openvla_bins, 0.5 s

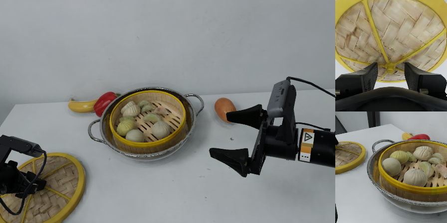R 116 45 471, -84 -9 53, 46 -63 62, 98. L -329 170 571, 22 34 91, -93 -20 30, 45. Camera 551, -7 -72 -70

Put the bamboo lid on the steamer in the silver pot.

128 128 128 128 128 128 251 128 128 128 128 128 128 114
